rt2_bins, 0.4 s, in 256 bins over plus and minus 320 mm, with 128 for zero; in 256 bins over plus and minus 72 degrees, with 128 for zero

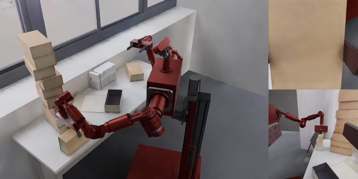R 344 -357 415, 19 98 7, 98 -19 0, 94. L 563 284 104, -12 -25 -96, -92 39 1, 76. Base. Head -12 41. Camera -121 1393 1293, 21 -80 -56, -97 -26 0

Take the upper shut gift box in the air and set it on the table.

0 128 128 128 128 128 128 0 128 128 128 128 128 127 0 128 128 128 128 128
